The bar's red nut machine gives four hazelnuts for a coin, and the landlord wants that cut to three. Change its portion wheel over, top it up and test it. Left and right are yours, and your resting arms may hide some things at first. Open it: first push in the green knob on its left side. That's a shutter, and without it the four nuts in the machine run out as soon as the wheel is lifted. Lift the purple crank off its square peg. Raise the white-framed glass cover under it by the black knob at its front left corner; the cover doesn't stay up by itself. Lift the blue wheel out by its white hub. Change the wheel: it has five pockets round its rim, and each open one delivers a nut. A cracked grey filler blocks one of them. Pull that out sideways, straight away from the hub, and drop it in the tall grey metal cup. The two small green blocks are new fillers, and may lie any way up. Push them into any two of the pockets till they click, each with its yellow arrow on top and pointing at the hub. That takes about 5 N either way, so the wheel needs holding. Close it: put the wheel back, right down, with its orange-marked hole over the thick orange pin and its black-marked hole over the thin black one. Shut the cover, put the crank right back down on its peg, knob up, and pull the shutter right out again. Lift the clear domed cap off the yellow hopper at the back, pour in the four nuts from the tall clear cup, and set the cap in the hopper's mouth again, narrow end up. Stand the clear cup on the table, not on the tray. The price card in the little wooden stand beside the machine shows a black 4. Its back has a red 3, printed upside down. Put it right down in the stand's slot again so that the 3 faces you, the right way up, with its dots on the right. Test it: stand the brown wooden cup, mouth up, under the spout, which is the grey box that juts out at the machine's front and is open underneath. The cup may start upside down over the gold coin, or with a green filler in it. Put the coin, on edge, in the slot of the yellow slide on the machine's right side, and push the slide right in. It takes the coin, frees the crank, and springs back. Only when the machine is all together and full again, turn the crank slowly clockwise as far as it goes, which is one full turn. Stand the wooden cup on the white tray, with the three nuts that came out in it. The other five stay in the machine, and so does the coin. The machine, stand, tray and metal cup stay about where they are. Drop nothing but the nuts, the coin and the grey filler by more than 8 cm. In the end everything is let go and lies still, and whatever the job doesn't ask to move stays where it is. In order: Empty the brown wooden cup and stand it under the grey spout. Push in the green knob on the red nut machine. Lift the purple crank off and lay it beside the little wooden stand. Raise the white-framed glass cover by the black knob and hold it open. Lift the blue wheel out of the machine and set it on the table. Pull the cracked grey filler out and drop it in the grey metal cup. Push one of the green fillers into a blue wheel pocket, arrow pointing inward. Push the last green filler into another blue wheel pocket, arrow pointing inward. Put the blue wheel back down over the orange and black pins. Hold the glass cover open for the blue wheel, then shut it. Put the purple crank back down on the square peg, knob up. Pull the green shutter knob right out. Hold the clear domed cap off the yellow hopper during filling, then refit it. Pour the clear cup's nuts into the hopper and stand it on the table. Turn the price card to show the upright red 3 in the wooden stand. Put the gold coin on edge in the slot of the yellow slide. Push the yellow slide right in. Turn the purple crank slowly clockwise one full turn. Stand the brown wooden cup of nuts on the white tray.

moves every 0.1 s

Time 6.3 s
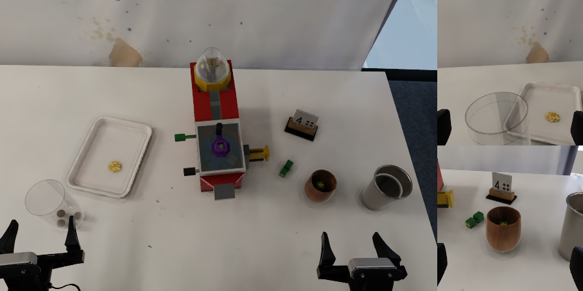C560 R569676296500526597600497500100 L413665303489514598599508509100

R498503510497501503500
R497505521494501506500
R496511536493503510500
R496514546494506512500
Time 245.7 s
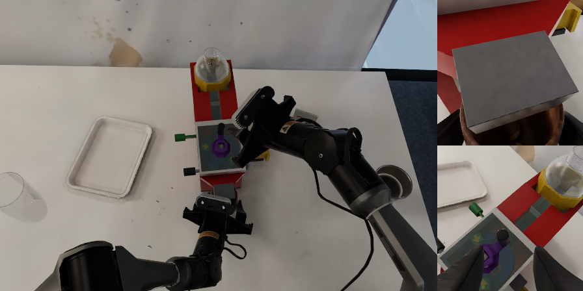C560 R512642345445559559563482576039 L504702327524552582597495475074

L503497460
L493496455499498500490
L481494457498496500490
L462491472498493500490
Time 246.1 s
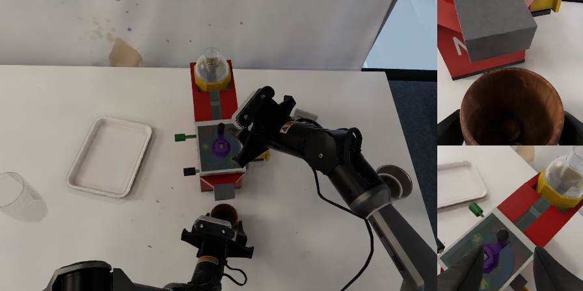C560 R512642345445559559563482576039 L502702314524554581597495475074

L449487488498490499490
L438485510499487499490
L433484524500485500490
L431485538501484501490
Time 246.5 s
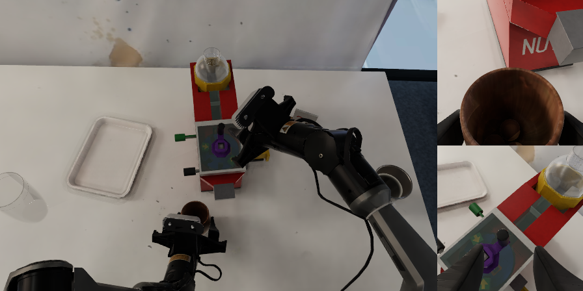C560 R512642345445559559563482576039 L484698317513555582599494488074

L434486543501485501490
L439487546502487502490
L442487547502489503490
L443486547502490503490
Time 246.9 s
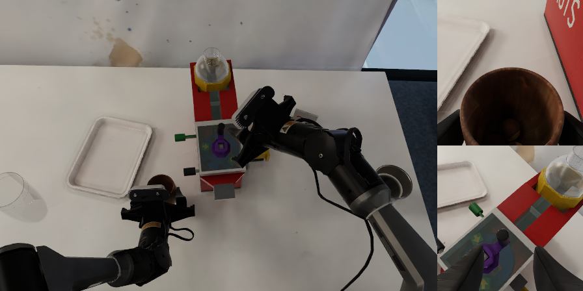C560 R512642345445559559563482576039 L465695331499555584600495505074

L444485547501492503490
L444484547501493503490
L446483549502493502490
L448480549503493501490
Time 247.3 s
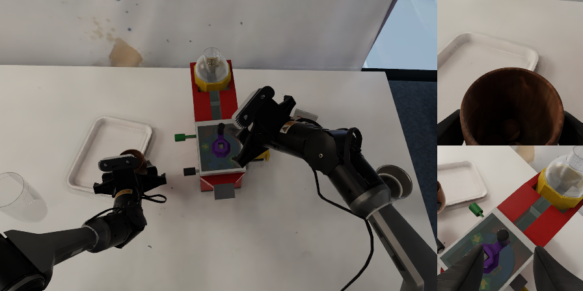C560 R512642345445559559563482576039 L444691349487555583598497518074

L448479549503494500490
L453485542502494500490
L458491536502495500490
L473506524501497500490
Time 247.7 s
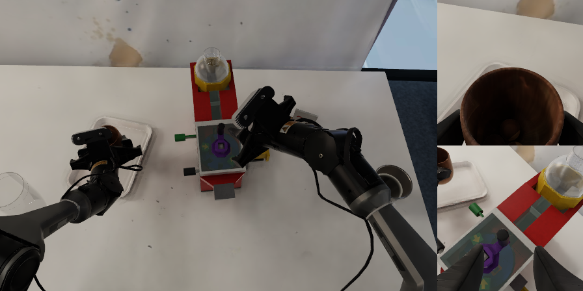C560 R512642345445559559563482576039 L428687362481553583597495525074

L484519516
L494528508
L498531505
L498526502
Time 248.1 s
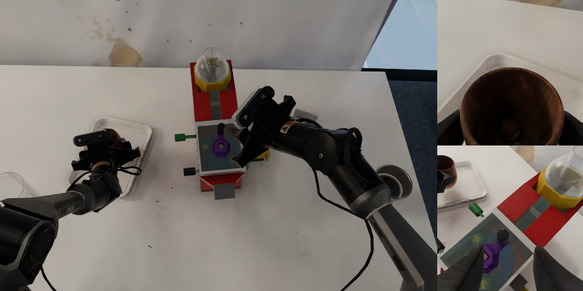C560 R512642345445559559563482576039 L427698365482555581597495525074

L497521501503498501490
L497509501503498501490
L497501501503499501490
hold
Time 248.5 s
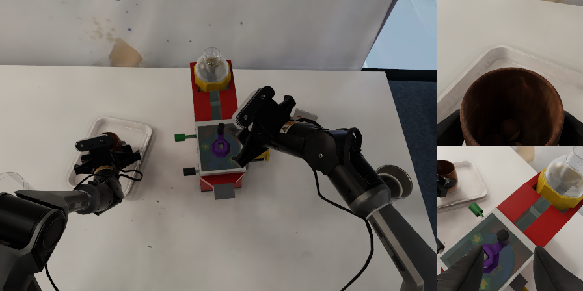C560 R512642345445559559563482576039 L426701365481554582596494526074

hold
hold
hold
L499500499501500501522
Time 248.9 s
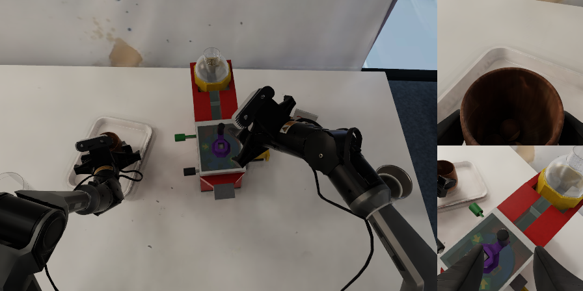C560 R512642345445559559563482576039 L426701365481553583596495526077

L500500499500500501522
L500500500500500500514
hold
hold
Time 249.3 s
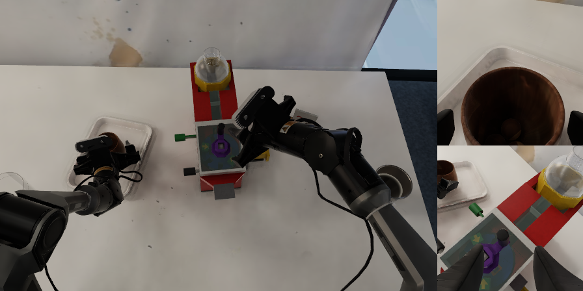C560 R512642345445559559563482576039 L426701365481553583596495526094

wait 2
L504490489
L507480477
L510469467
L512463462
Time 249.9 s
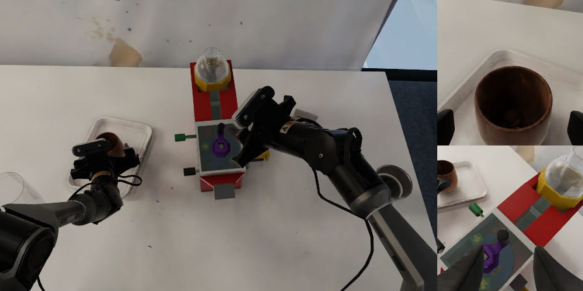C560 R512642345445559559563482576039 L427694358480552583596495526094

L512459464
L510457467
L508464474
L507472480
